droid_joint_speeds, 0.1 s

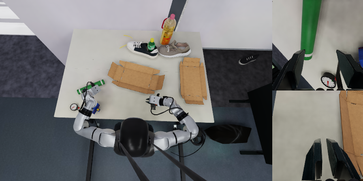R joints -35 -76 39 -18 45 12 43, 258 -73 90, 18 80 -58, 98 -10 16, 10. L joints -25 71 -14 -11 27 60 -74, 290 339 79, 41 26 -88, -68 -55 -48, 53. Camera 14 4 1000, 33 0 -95, 6 -100 2

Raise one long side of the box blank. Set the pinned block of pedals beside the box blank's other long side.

[-0.10, -0.06, 0.04, -0.52, -0.32, 0.44, -0.70, 0.81, 1.12, -0.18, 1.37, -0.46, -0.40, 0.00, -0.05, 0.30]
